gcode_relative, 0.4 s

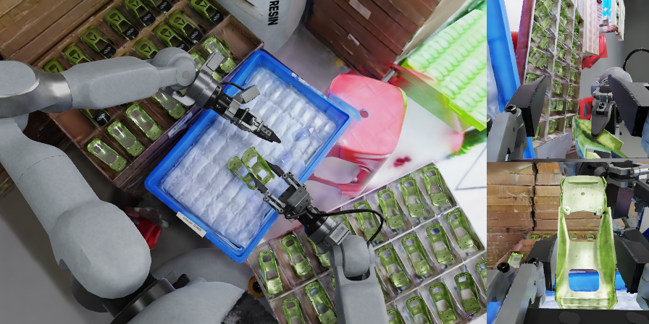R 324 214 298, -5 100 7, 100 5 -2, 46. L 403 246 291, 27 -88 -40, -2 -42 91, 57. Camera 150 85 1244, 16 17 -97, 73 -69 0

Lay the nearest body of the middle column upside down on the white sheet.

T1 G91 G1 X-30.7 Y11.4 Z-72.2 A-23.8 B-1.5 C-0.5 S35.5
T2 G91 G1 X45.5 Y-4.5 Z-48.7 A22.4 B2.4 C-8.0 S57.7
